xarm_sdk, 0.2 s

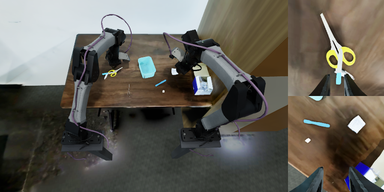R 310 -212 194, 31 12 -94, 66 -74 12, 30. L 437 170 68, 0 18 -98, -95 -31 -6, 16. Camera -197 1 867, 46 -2 -89, -3 -100 1
right.set_servo_cartesian([309.7, -211.7, 193.8, 172.9, -18.0, 44.2])
right.set_gripper_position(287)
left.set_servo_cartesian([436.9, 169.9, 68.1, -176.7, 9.9, -71.3])
left.set_gripper_position(151)

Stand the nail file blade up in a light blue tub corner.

right.set_servo_cartesian([305.7, -243.5, 234.6, 176.1, -24.0, 16.9])
right.set_gripper_position(299)
left.set_servo_cartesian([430.3, 173.1, 51.6, -180.5, 14.2, -75.1])
left.set_gripper_position(141)
